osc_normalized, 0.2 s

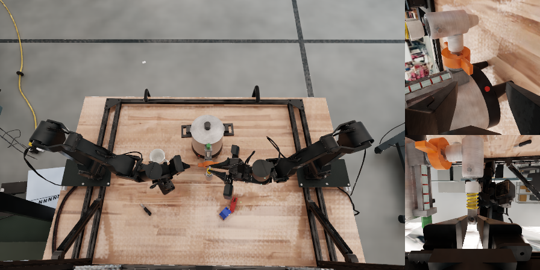R -38 -27 191, 21 96 -17, -98 21 0, 14. L -10 78 117, 29 -81 -51, -2 53 -85, 42. Camera -313 0 1017, 45 1 -89, 0 -100 -1

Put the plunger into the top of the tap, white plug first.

[-0.008, 0.000, -0.050, 0.009, 0.006, -0.001, 1.00, 0.000, 0.000, 0.000, 0.000, 0.000, 0.000, -0.05]
